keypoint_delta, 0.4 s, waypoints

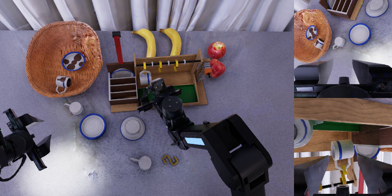R 24 729 360, -40 35 85, -91 -1 -42, 53. L -283 602 163, 15 82 55, 47 43 -77, 43. Camera 804, 1 92 40, 100 -1 0

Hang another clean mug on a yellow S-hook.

R550473471477525485494532473 L500500500502502497498498504
